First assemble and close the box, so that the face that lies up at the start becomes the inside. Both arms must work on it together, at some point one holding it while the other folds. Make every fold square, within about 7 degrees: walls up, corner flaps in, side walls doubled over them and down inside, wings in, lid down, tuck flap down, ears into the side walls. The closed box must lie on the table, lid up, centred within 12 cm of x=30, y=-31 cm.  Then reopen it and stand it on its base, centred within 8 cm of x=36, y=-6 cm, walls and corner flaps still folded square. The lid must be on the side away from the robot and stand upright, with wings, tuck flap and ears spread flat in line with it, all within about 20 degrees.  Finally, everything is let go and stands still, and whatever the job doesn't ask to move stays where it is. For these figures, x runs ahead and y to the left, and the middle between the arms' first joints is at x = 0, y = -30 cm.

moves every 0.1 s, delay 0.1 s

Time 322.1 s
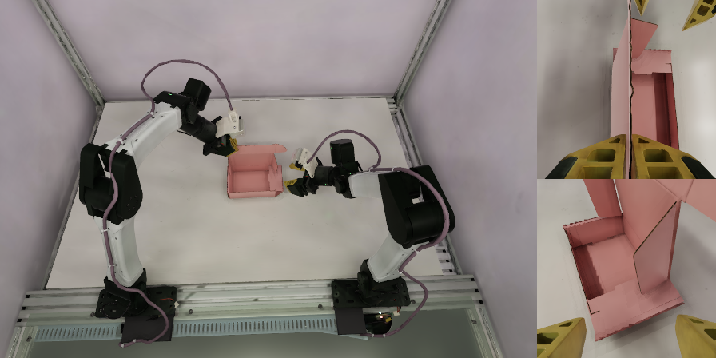C558 R510701376417546533535495594055 L473684385565576503505500400001

R498486516513512501500
R499486516513512501500
R500484517512510500500
R501483517510508500500
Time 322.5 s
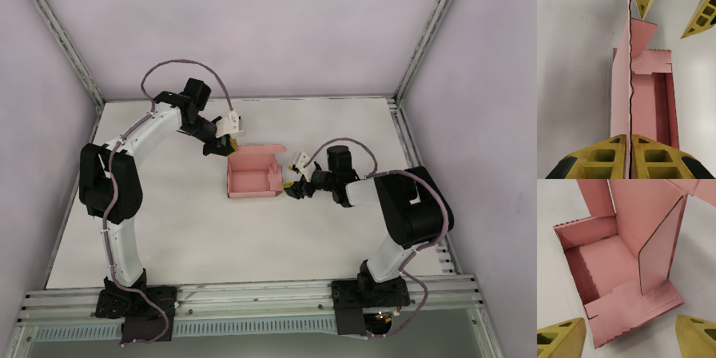C558 R508703376419544540540492591055 L473684385565576503505500400001

R502483516509506500500
R501484514509505500500
R501484514508505500500
R501486512507504500500
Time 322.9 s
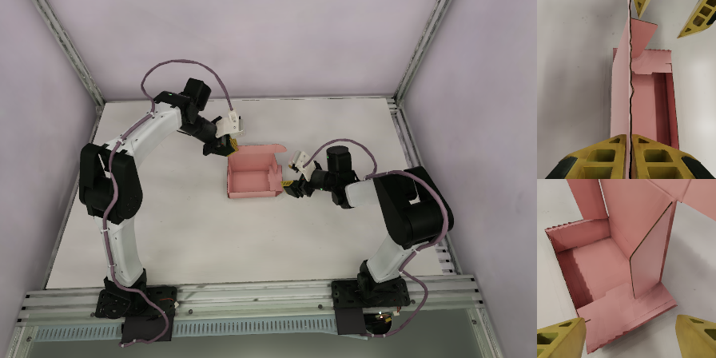C558 R509702378421543544543489589055 L473684385565576503505500400001

R500488508506503500500
R500489506505502500500
R499491504503501501500
R499495502
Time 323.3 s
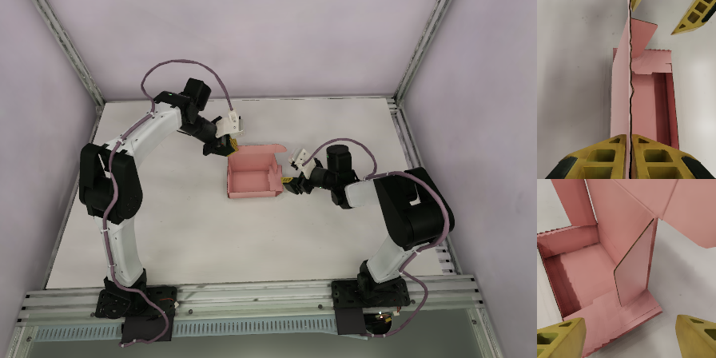C558 R509699380422541548546485587055 L473684385565576503505500400001

hold
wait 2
R494502504
R489505508501499500500
R484507513
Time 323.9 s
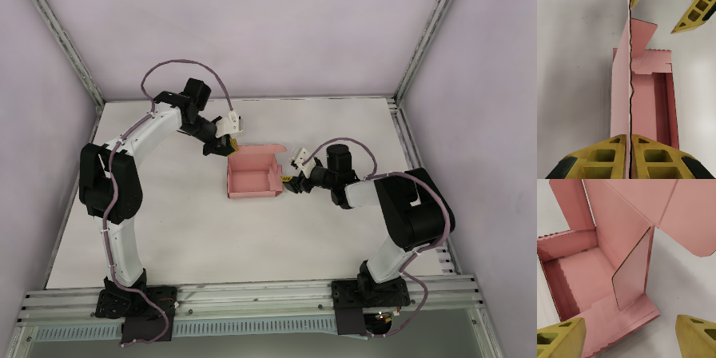C558 R508698381422540549546484587055 L473684385565576503505500400001

R484512516
R485514517
R485514517500501499500
R490511513
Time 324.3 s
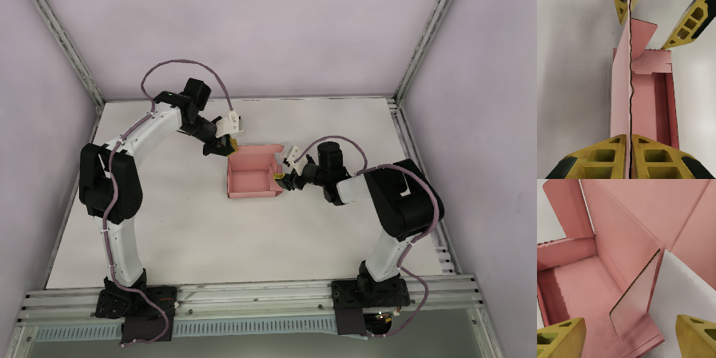C558 R502700384421539548545483588055 L473684385565576503505500400001

R495509508
R501508507
R503507509
R504506509
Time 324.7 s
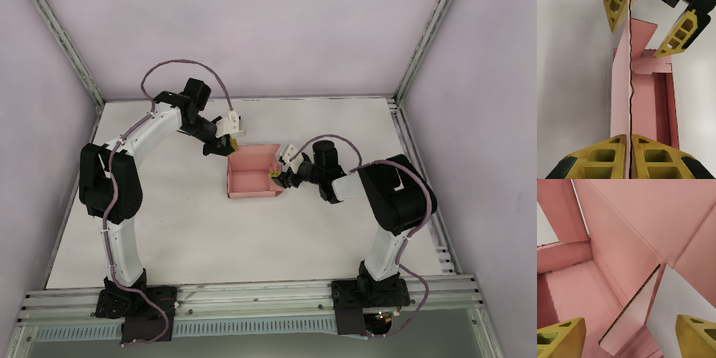C558 R500701386421538549545482587055 L473684385565576503505500400001

R505505509
R509507507
R513510506497500499500
R514511504496500499500
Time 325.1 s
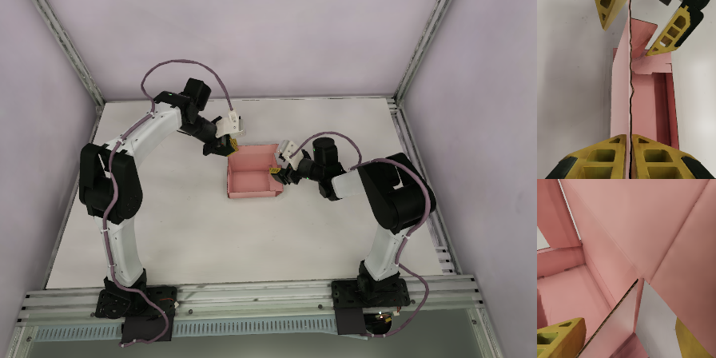C558 R501699389422537550546480586055 L473684385565576503505500400001

R512511503496498499500
R509511503496497498500
R508512503496497498500
R507514504496497498500
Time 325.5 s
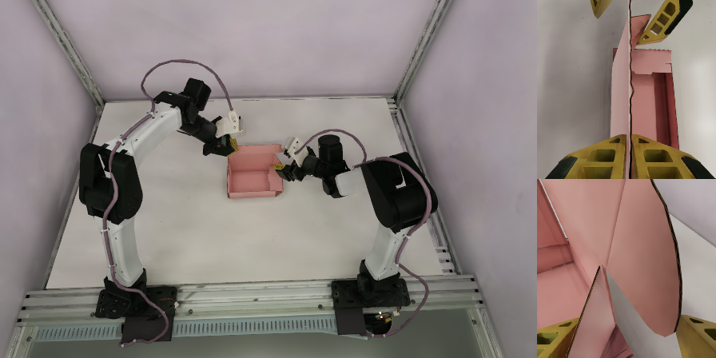C558 R504698392423536552548480585055 L473684385565576503505500400001

R507515504495497498500
R503515499495496498486
R500514494495495497486
R497514490495494497479
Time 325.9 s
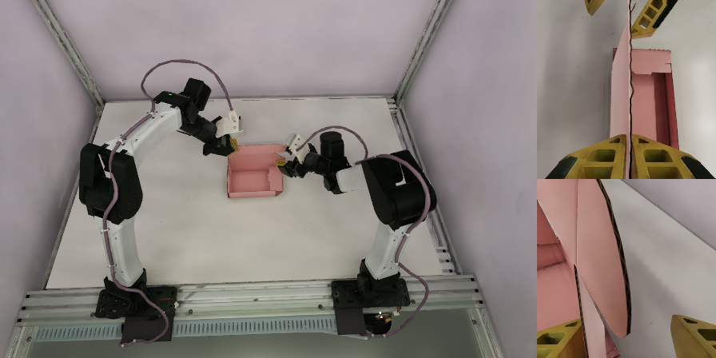C558 R505698394423536552548480585046 L473684385565576503505500400001

R496512489495494497486
R495510488496493497479
R494508488496493497485
R492506487497493497479
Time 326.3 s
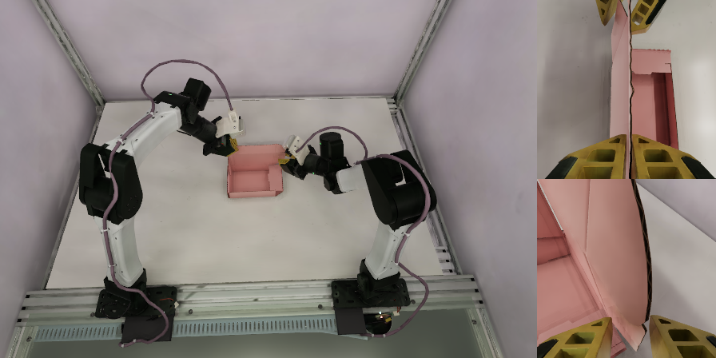C558 R505700393423539550546481587018 L473684385565576503505500400001

R491504486497493497486
R492500489499494499500
R498498494499496500500 L502500494
R498498495499491498500 L502500495
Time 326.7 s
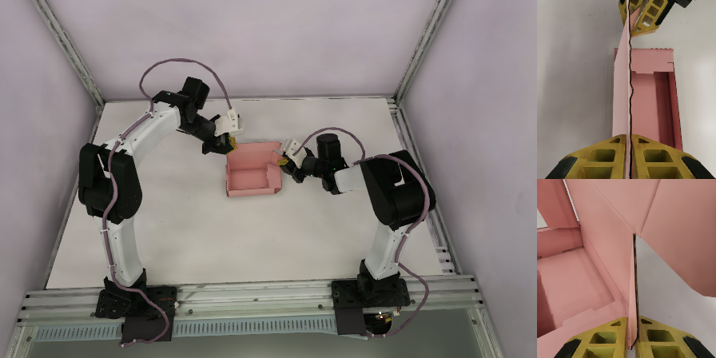C558 R503702390422542546543482589001 L472684387565576506508501400001

R498498496499486497500 L503500495
R498497497500482496499 L503499496
R498497497501480496499 L503499496
R497499497502478496499 L503500496
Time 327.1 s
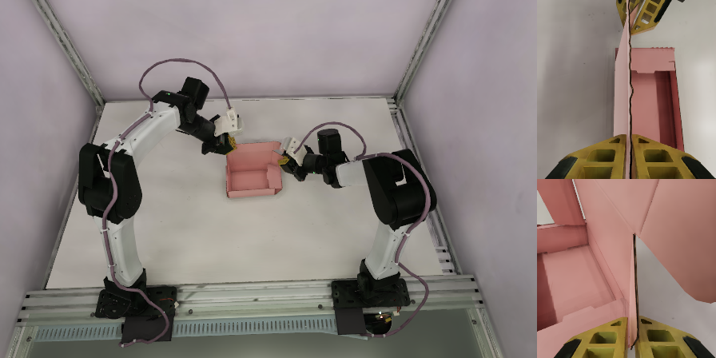C558 R504701390419545539534482592001 L472684387565576505508501400001

R496500497502478497499 L503500496
R497500496502478497499 L503500496
R496500495501478498500 L503500496
R496500494500478498500 L503500496
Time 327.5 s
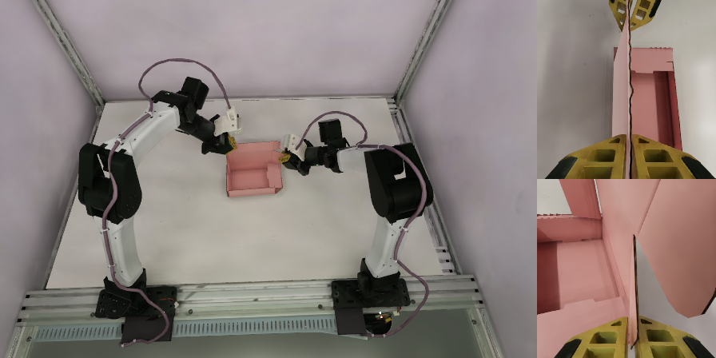C558 R504701392416549525517479596001 L472684387565576506508501400001

R496500493499478498500 L503500496
R497500491498483500500 L503500496
R497500489497488501500 L504500495
R497501488496492503500 L504500495
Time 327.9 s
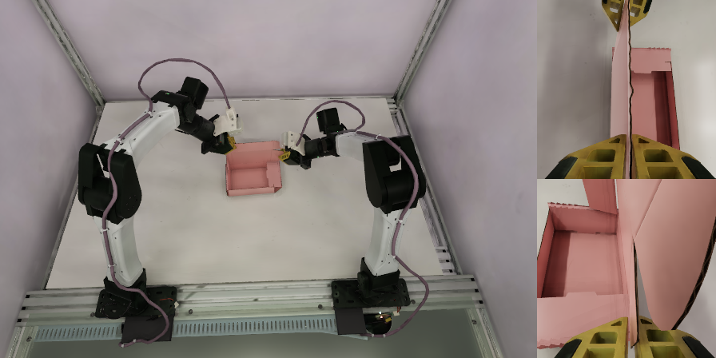C558 R504701393416552514501476597001 L472684387565576506508501400001

R497501489495494504500 L504500496
R497501490495495504500 L503500498
R497500491495495504500 L503500499
R497500493496496504500 L503499500
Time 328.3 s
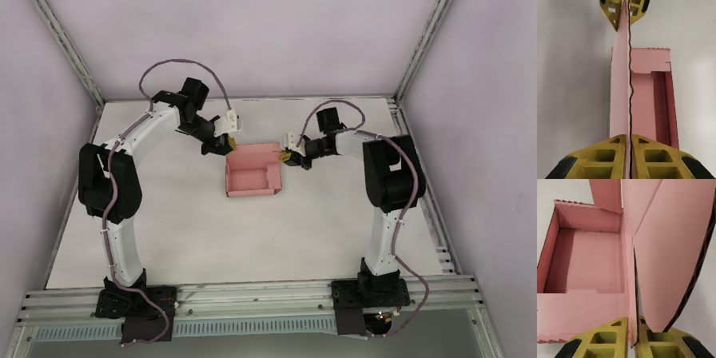C558 R504701392416553511497476597001 L472684386565576504507500400001

R497499494497497504500 L503499501
R497498495498498504500 L502498501
R497497496499498503500 L502498502
R497496497499498503500 L502498502
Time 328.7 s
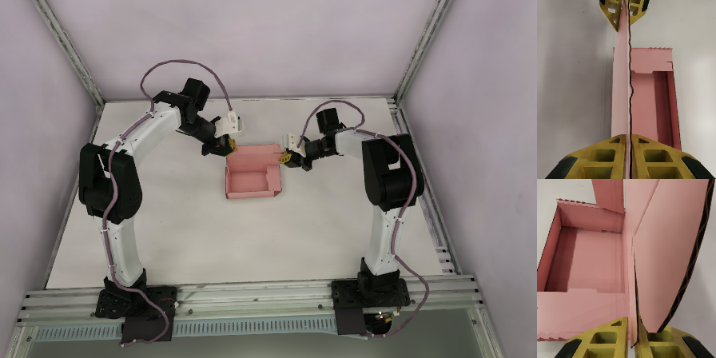C558 R504702391415553508496479598001 L472684385564577504506500400001

R497496497499499503500 L502498501
R497496498 L502498502
R497496499 L501498502
R497496499 L501498502
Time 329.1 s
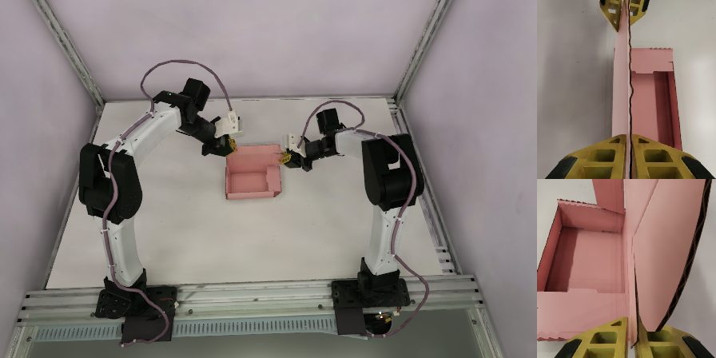C558 R504702390415552507496480598001 L472684385564577503506499400001

R500498498 L501498502
R502500498 L501498502
R502500498 L501498502
R501501498 L501499501
R501501498501499501514
R501502498501499500511
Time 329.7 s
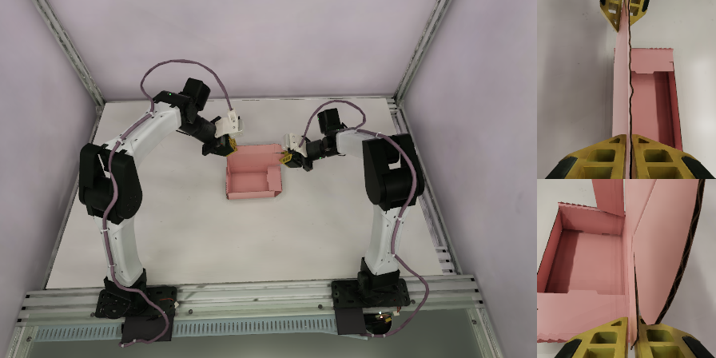C558 R504701390414550507496480598002 L473684385565576503506499400001

R501504499501500499506
R505511502501502494500 L492502506502497502500
R507513503501503493500 L489503509502496503500
R507513502500503493500 L490504508502497503500
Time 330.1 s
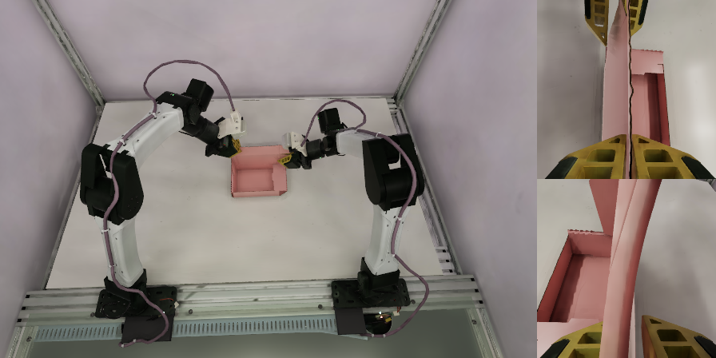C558 R502699389411545504494480598011 L476683383568574501503498400001

R507513502500503493500 L490503507502497503500
R506512502500503493511 L491503506502497503500
R506511501499503494511 L493503505501498503500
R504508500498502496506 L496501503
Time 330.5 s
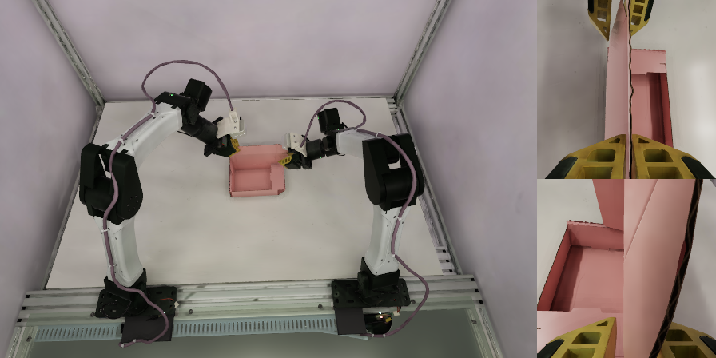C558 R503700390412548506494478597019 L474684385567574502504499400001

R503506498498501498500 L498499501
R502504497 L499498500
R501503497 L499498500
R501502497 L500498500
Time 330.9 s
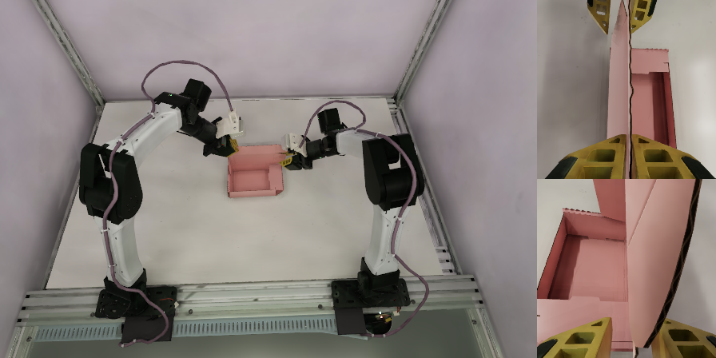C558 R504701391414550507495478597021 L473684385565576503505500400001

R500501498 L500498500
R511495497 L500498500
R521488497 L500498500
R529482496 L500498500
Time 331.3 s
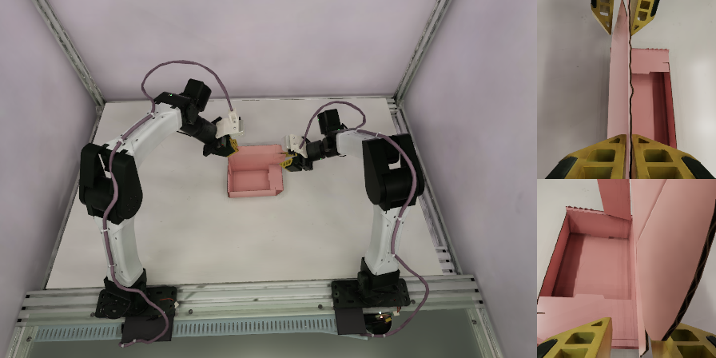C558 R505702390414551506495479598021 L473684385565576503505500400001

R533473498 L500498500
R523484493499499503493 L500498502501500499500
R512495488497498505493 L500499503
R503496488497497505500 L500499503502500499500
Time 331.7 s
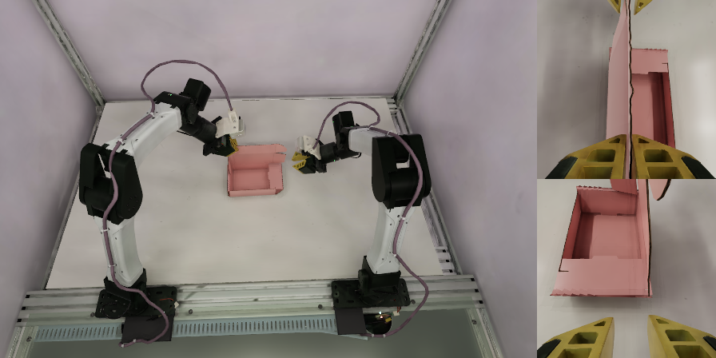C558 R515704388416553505496485599017 L473684385565575504506500400001

R497507485494497506493 L500500503
R494515486492498506493 L501500504
R493520486490499506500 L501500504503500499500
R491519489491500505493 L501500504503500499500
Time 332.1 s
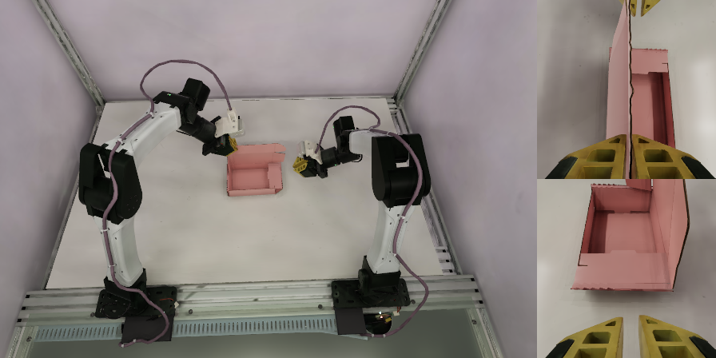C558 R516708384415552500495490599007 L473684386565575504506500400001

R489512494494500505493 L501501505503500499500
R487507498496500505500 L501501505503500499500
R486505499496500505500 L501501505503500499500
R488504498496500505500 L501501505503501499500
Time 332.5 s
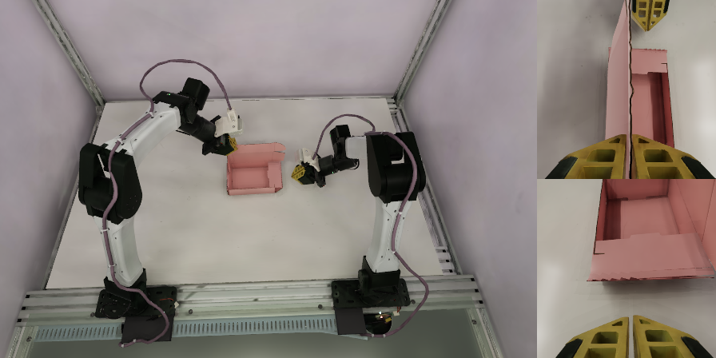C558 R514714381415552497495497600000 L473684386566575505506501400001

R489503499496500505500 L501501504503501499500
R490503499497500505500 L501502504503501499500
R490502499497500505500 L501502504503500499500
R492500499498500505500 L501502505503500499500
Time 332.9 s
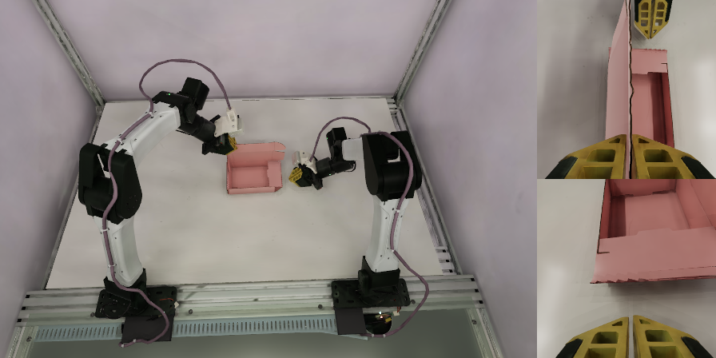C558 R513716380415552495494500600000 L473684387566575506506502400001

R493498500498500505500 L500503505
R494496500499500505500 L499504502
R494496500499500505500 L499505500
R494496500499500505500 L500505500
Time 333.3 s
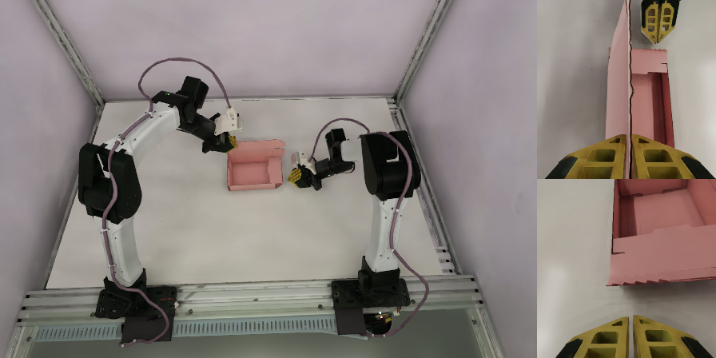C558 R512717380414551495495501600000 L473683388566574508506505400001

R494496500499500504500 L500505499
R495497500499500504500 L500505499
R497498500 L500505499
L500505499
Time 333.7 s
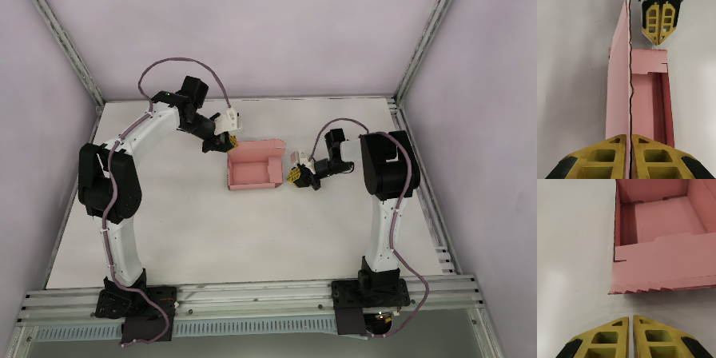C558 R511716380413549495495501600000 L473683389567574508506506400001

L500505498
L500504498
L500504498
L500503499
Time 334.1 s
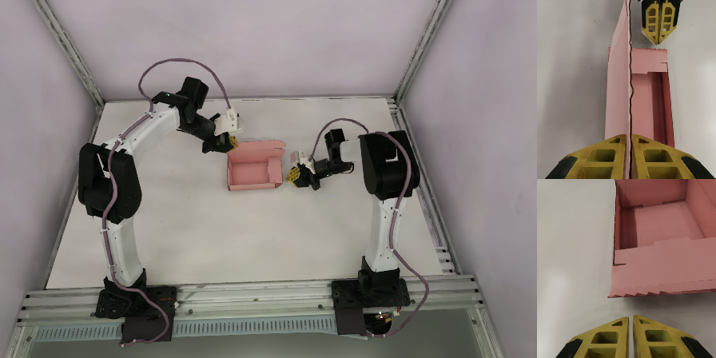C558 R510716380412547495495502600000 L473684389567574508506505400001

L500502499
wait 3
R495503502 L500502500
R489504504 L500503500
R487504504 L500504499
R487502503 L500504500
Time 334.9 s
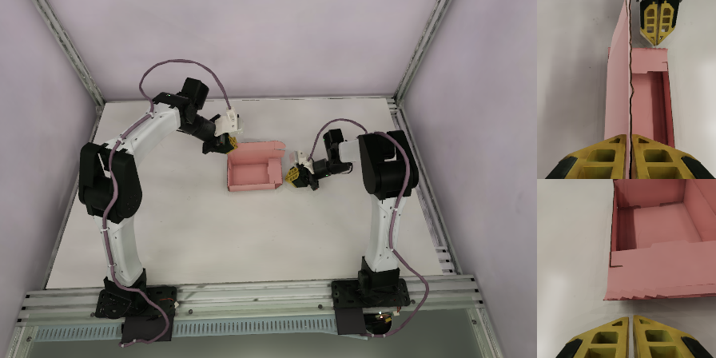C558 R509716380412547494494502600000 L473685388566575507506504400001

R489500504 L500503500
R491500504 L501502501
R491500503 L501501501
R491500502
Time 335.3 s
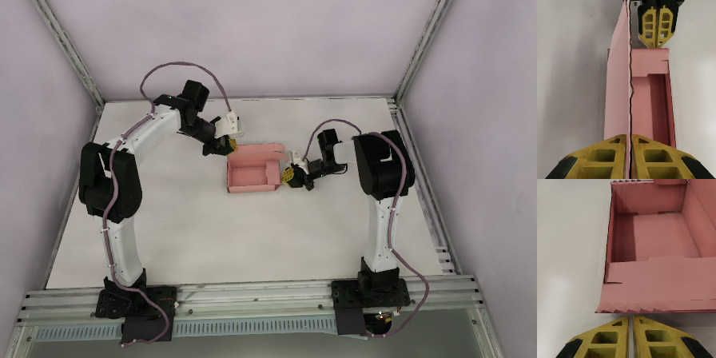C558 R505717380412547493494503600000 L472686388566575507506503400001

R492500503 L501499502
R492499503 L501499502
R492499504 L501499502
R493499504502501498500
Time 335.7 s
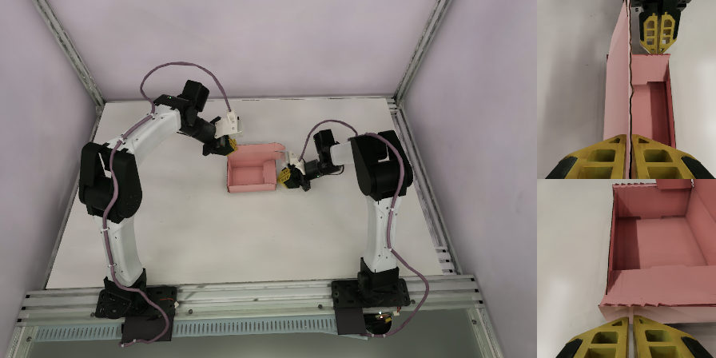C558 R503717380412546493494504600000 L472686388566575507506504400001

R494499504502501498500
R495498504503501498500
R496498503503500498500
R496498503503500498500
